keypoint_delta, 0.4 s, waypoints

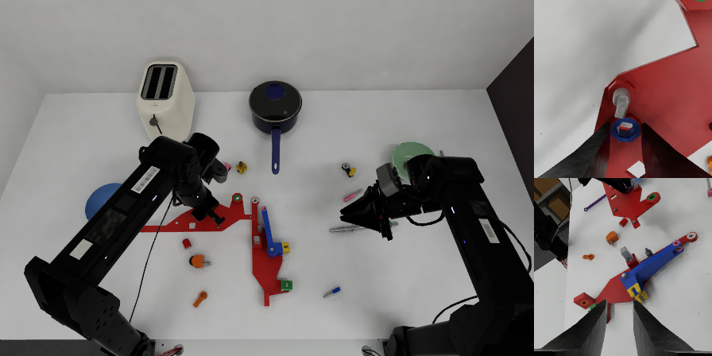R 163 617 215, -90 44 -6, 20 51 84, 19. L -167 685 255, -1 100 -1, 72 0 -70, 20. Camera 805, -1 90 44, 100 1 0

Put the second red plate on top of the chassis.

R500500500501502504499497496 L584473456475500509530500494
